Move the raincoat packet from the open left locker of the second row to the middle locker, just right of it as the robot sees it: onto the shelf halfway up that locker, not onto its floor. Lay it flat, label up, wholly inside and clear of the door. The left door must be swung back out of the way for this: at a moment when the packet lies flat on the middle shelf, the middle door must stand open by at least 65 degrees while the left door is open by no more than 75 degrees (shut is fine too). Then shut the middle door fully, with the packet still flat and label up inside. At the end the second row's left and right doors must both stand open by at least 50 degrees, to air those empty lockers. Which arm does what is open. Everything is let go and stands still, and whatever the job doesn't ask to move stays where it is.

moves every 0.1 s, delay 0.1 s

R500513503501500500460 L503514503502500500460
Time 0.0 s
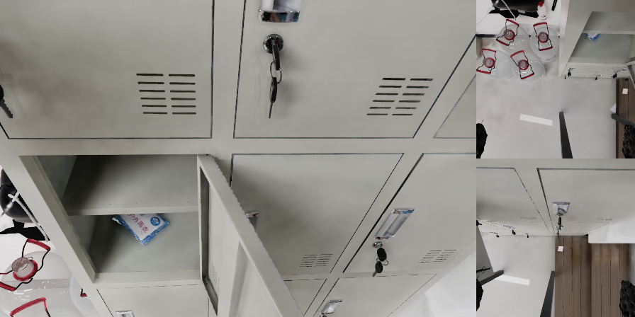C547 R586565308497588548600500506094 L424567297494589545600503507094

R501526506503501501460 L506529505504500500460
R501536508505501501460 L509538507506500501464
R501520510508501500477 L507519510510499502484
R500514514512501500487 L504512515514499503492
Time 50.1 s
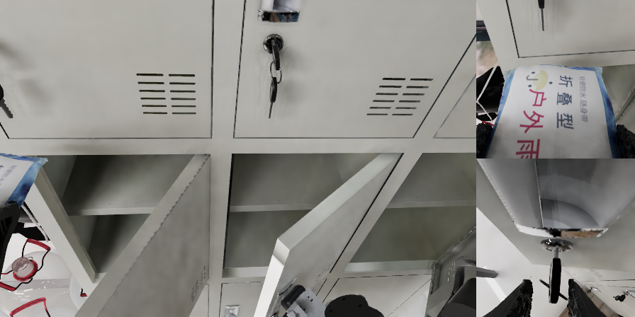C547 R533659297455573552572496569027 L444570296506539592600501493084

R507458494498504502500
R509461490496505501500
R513472483492506498500
R514478482491508496500
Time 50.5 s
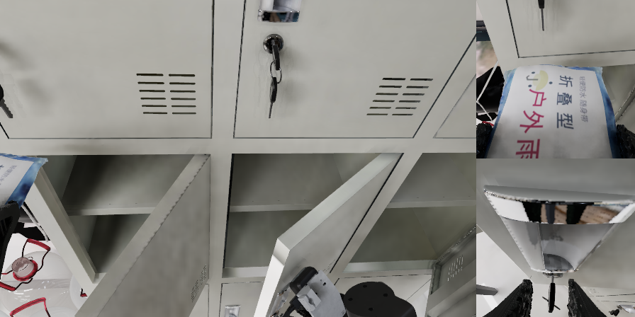C547 R531641299451565558574496567027 L444570296506539592600501493084

R511475485491508496500
R508468491492509496500
R507464494492510496500
R507463493492511496500
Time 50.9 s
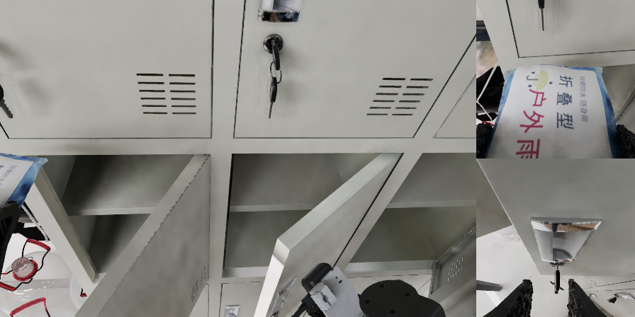C547 R533630295454568558576497564027 L444570296506539592600501493084

R508464492492511496500
R508463492492512496500
R505461493493513496500
R502459494494515497500
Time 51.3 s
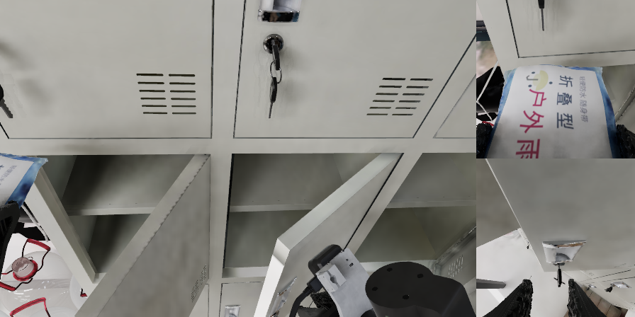C547 R532616293460571558580497559027 L444570296506539592600501493084

R501459494495516498500
R499460495495519498500
R497462496494520497500
R495464497494522497500
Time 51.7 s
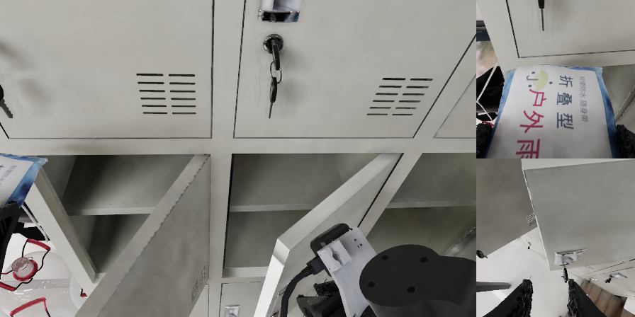C547 R529602290466573560586498552027 L444570296506539592600501493084

R492465501495523497500
R490467504496524497500
R488469507496523497500
R486480517497519497500
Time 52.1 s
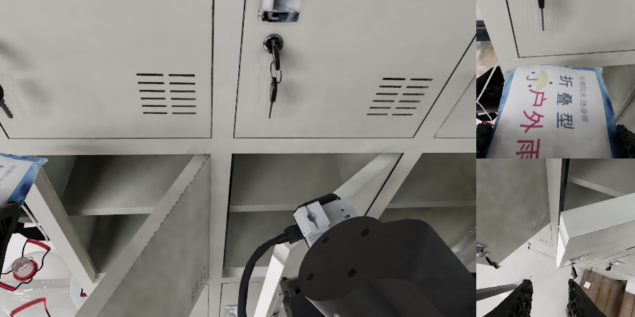C547 R521589290476576561592499538027 L444570296506539592600501493084

R484490525498515497500
R481498531499511497500
R481504537500508498500
R482506543501506499500
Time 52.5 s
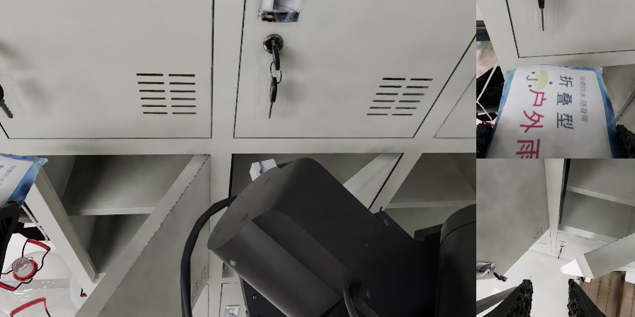C547 R513585295484578561596497529027 L444570296506539592600501493084

R483507544501505500500
R491511542502502502500
R501516538502500503500
R511521535502499504500
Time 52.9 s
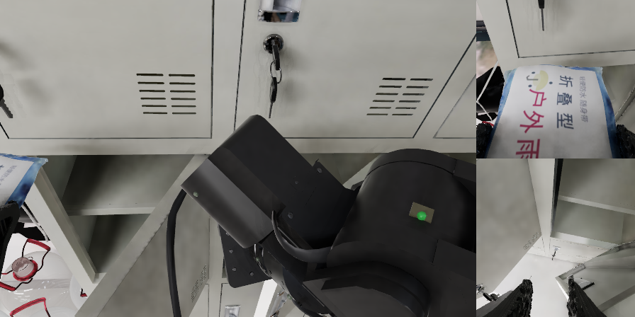C547 R512589306490578561597494523027 L444570296506539592600501493084

R515519515499499502500 L515500501500501500500
R516511494497498502500 L530499502500503500500
R517505480495498501500 L540499503500505500500
R521503475494499501500 L537497504501501499500
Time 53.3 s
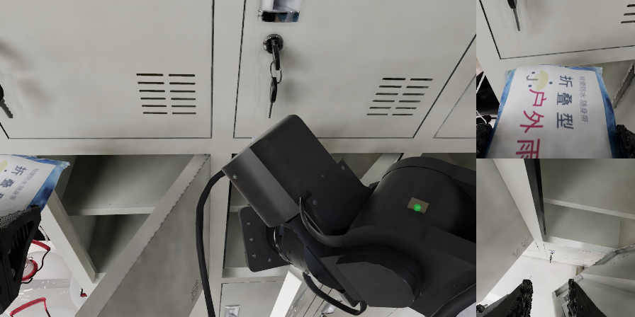C547 R517594310490578561597495523027 L451570296513539591599502485084

R525505473493499499500 L532497507501498499500
R528508471491500498500 L530496508501497499500
R532510471490500497500 L531494509501497499500
R534511471489501496500 L532489509503497498500
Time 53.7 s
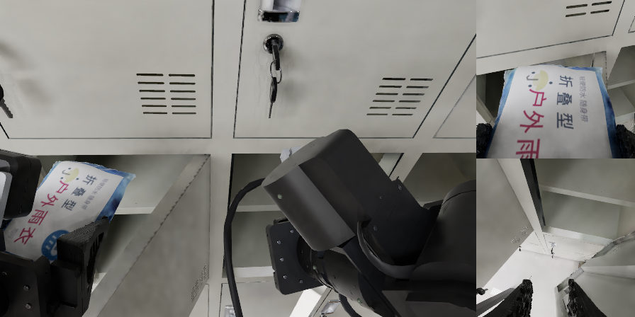C547 R524593304487580559597497524027 L466572296519541589597503477084

R534512472488501496500 L533485508504497498500
R537512474488501496500 L535480508505498497500
R540512475489501496500 L536480508505498496500
R540512476489501495500 L535478508505499495500
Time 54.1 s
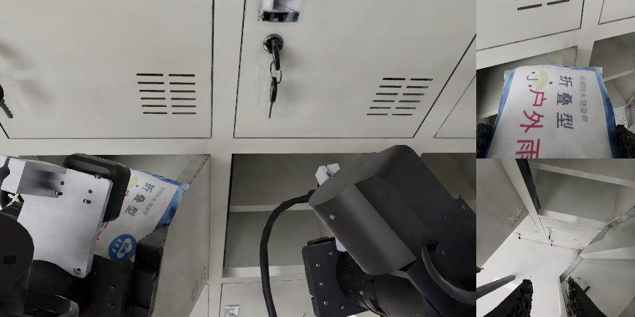C547 R532593297487583554597499525027 L479575297522544587596505473084

R541512478490500495500 L537483509504499495500
R540512480491500495500 L539487509504499496500
R539511481492499496500 L539489508504499496500
R540511482493499496500 L538495509504499496500
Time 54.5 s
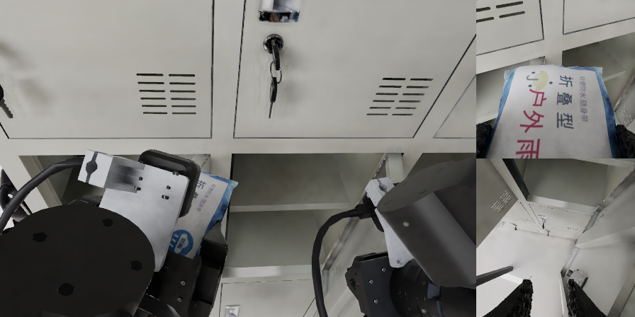C547 R543593292489586551597499523027 L493575298526543586595505469084

R540511483493498496500 L536499510504498495500
R538511484494498496500 L535500511504498495500
R525511487494497497500 L533507511504497496500
R511511489494496497500 L531513511503496496500
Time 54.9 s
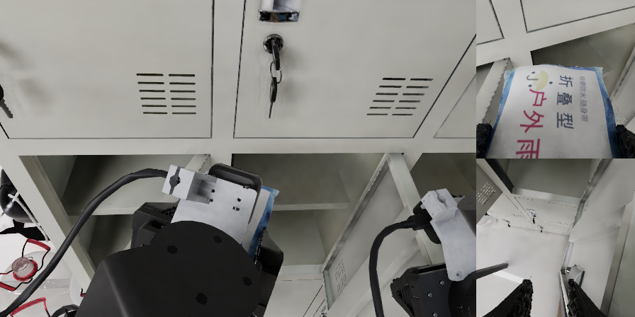C547 R556593289491586550598498521027 L504580300528543586594506467084

R502510492494496498500 L527515511503495496500
R499494494496498499500 L523522510503494496500
R497479495497499499500 L519528510503494497500
R495464496498499500500 L516534509502494498500
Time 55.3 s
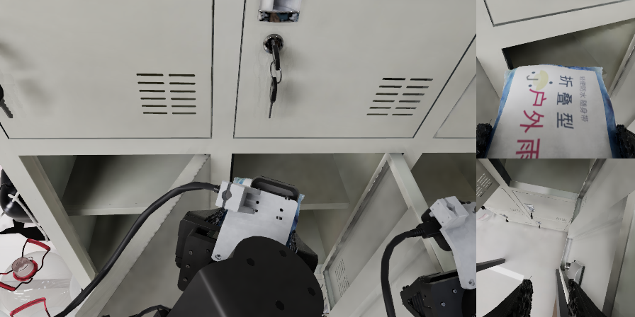C547 R557593288491587548597497524027 L513586303527541587595504468084

R507462501501499501500 L516538509501493499500
R523470502501499501500 L517538509502493498500
R532481501500498500500 L516535508502493498500
R534487500501494501500 L514535508502494498500
